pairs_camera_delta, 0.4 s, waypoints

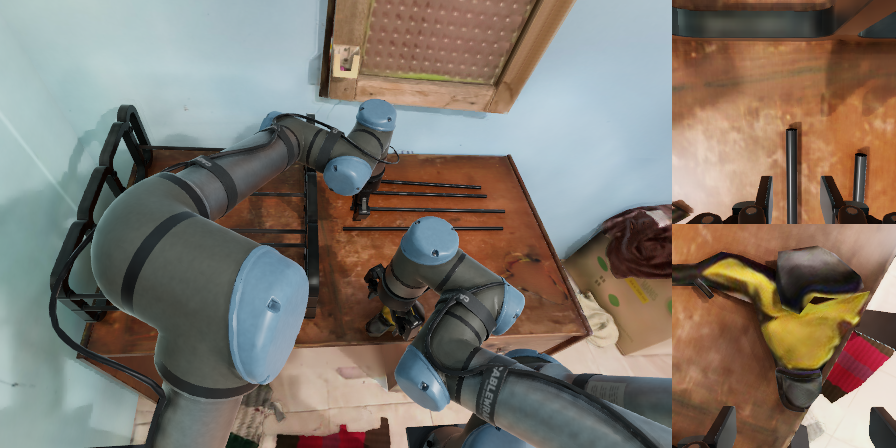R 103 193 808, -10 56 82, 51 74 -44, 87. L 52 -32 966, -10 56 82, -6 -83 55, 34. Camera 856, 10 -56 -82

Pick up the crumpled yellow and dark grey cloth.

R: position x=+0 y=+2 z=+3 rotation rx=+0.0 ry=+0.0 rz=-0.1 | L: position x=-3 y=+8 z=+11 rotation rx=-0.1 ry=-0.1 rz=-0.1 grip=-1
